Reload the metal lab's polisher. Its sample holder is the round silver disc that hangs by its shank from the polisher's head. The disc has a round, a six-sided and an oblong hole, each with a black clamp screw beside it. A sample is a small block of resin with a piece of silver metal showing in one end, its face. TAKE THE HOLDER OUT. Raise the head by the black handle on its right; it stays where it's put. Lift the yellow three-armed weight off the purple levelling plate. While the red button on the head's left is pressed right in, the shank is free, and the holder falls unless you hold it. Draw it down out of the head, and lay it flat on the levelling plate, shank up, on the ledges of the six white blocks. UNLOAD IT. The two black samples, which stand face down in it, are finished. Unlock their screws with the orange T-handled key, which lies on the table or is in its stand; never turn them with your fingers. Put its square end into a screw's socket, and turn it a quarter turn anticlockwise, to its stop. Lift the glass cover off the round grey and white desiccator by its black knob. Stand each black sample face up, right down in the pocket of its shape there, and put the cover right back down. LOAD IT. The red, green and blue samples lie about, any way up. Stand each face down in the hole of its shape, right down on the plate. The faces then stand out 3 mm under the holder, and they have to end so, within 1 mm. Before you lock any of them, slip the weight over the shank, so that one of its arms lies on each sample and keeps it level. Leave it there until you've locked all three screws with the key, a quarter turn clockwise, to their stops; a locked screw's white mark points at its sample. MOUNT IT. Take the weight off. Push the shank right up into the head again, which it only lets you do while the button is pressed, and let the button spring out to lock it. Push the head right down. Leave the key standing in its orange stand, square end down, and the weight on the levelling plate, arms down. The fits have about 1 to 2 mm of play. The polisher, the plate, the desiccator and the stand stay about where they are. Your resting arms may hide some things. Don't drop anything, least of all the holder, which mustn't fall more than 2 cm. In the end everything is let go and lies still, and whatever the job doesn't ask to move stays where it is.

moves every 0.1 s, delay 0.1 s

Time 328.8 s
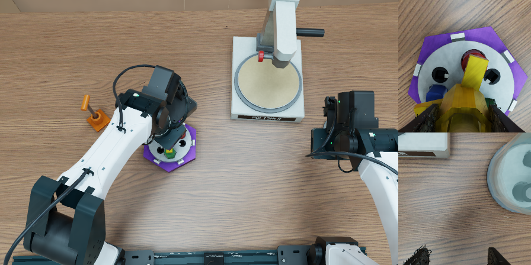C571 R576697305500594533600500499042 L483702313514598515577498437036

L499512498497500501490
L499511497497500501490
L499511497497500501490
L499511497497500501490
L499511497497500501490
L499511497497500501490
L499511497497500501490
L499510497497500501490
L499509497497500501490
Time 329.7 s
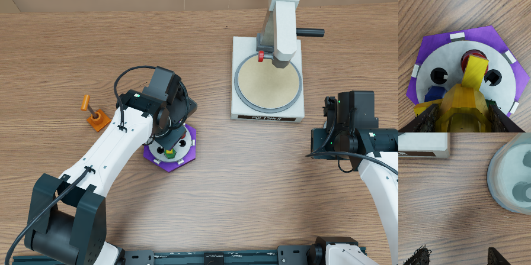C571 R576697305500594533600500499042 L483703313514598514577498437036

L499506498
L500504498
L500504498
L500502499
L499500500500500500490
L499500500500500500521
L500500500500500500521
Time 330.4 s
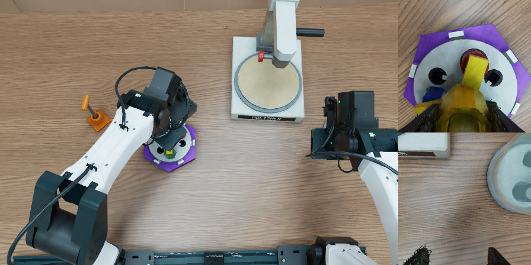C571 R576697305500594533600500499042 L483704313514598514577498436038

L500500500500500500518
hold
hold
hold
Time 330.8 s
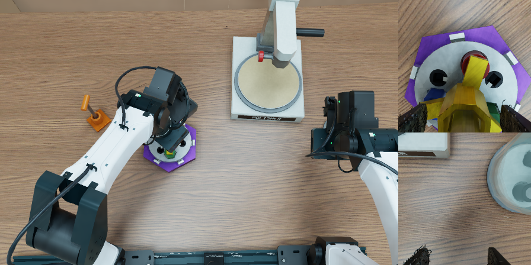C571 R576697305500594533600500499042 L483704313514598514577498436055

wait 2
L500485502502500499500
L502470506505500498500
L502456507506500498500
L503446508507500498500
L499445505505499498500
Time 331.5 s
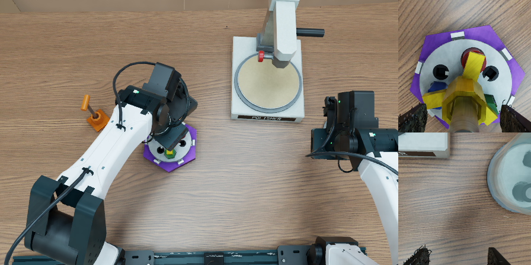C571 R576697305500594533600500499042 L483695313514598515577498436055

L496448503504497499500
L486453502503492499500
L475455503502486499500
L459462506500478500488
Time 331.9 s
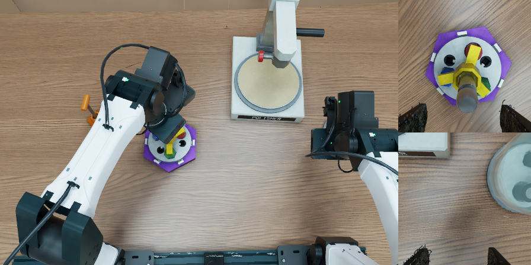C571 R576697305500594533600500499042 L479682312513598514580498440056

L451469508498474501488
L441477515497472502494
L436484522496471502500
L431495530494474503500
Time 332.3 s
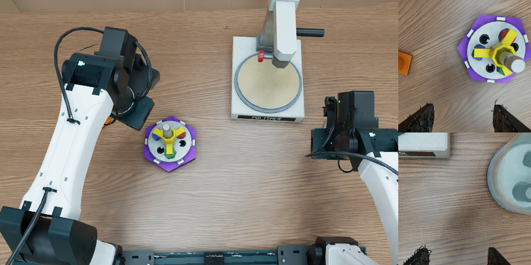C571 R576697305500594533600500499042 L461672316507599514594498465045

L428502534493477503500
L435509533494483502500
L441513530495488501500
L460521520495494501500
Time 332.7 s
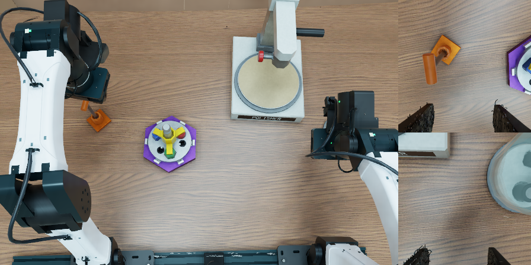C571 R576697305500594533600500499042 L438674327503600509599498488045

L474527514495498500500
L489528506494500499500
L495528504494501499500
L498522500494500499500
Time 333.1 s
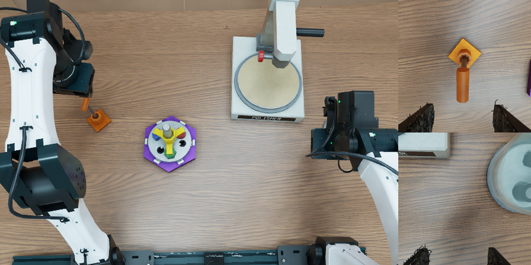C571 R576697305500594533600500499042 L432681331502600505599498490045

L498517498495500499500
L498512498496500499500
L498510498497500499500
L498510498497499499500
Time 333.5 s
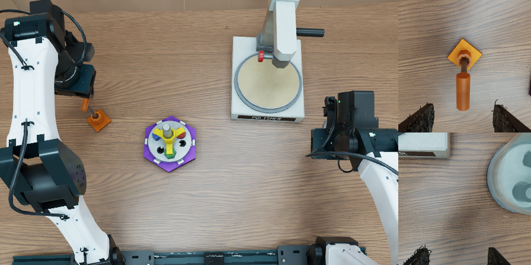C571 R576697305500594533600500499042 L432682331503600503599498489045

L499510498497499499500
L499510498497499499500
L499509498497499499500
L499509498497499499500
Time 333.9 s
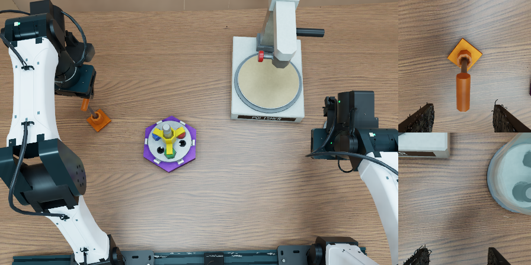C571 R576697305500594533600500499042 L432683331503600503599498489045

L499509498497499499500
L499509498497499500500
L499509498497499500500
L499508498497499499500
L499508498497499499500
L499508498497499499500
L499508499497499499500
L499508498497499499500
L499508499
L499507498
L499507498
L499507498
L499507498
L499507499
L499506499
L500505499
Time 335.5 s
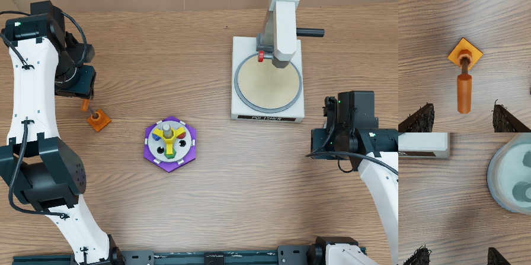C571 R576697305500594533600500499042 L432684331503600501599497490045

L500502499
L500502498
L500502499
L500505498
L500509498500500500500
L500516498
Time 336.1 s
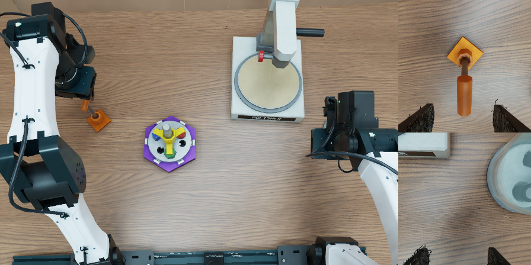C571 R576697305500594533600500499042 L432686331503600500599497490045

L500517497
L500513497502500501500
L500507497
L500499497503500501500
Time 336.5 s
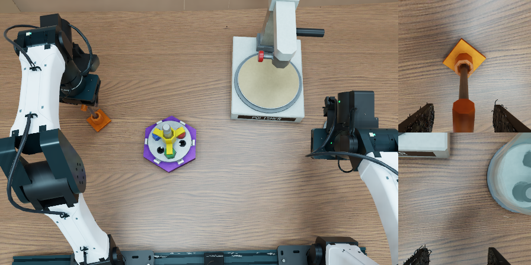C571 R576697305500594533600500499042 L432696330504600498599496490045

L499493498504500501500
L499489500505500502500
L499486500505500502500
L499484500505500502500
